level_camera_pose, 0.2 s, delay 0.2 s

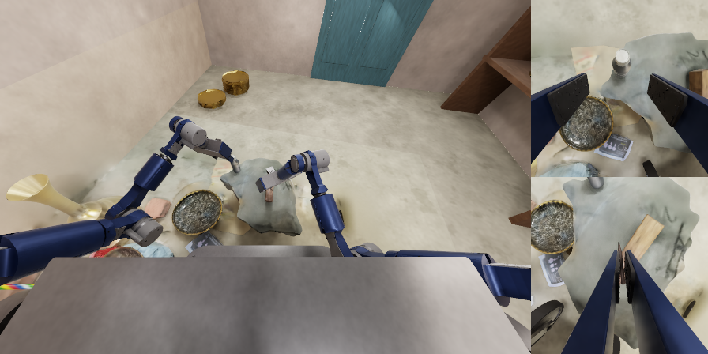R 22 632 422, -22 90 38, 88 2 48, 5. L -189 593 542, 21 89 40, 94 -7 -34, 72. Base. Camera 973, 1 81 59, 100 -1 0
R505658355478590538588502548005 L453648386521589540594493466072 B500500500

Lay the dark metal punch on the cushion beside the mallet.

R500659358481589540593503537000 L453648386521589540594493466071
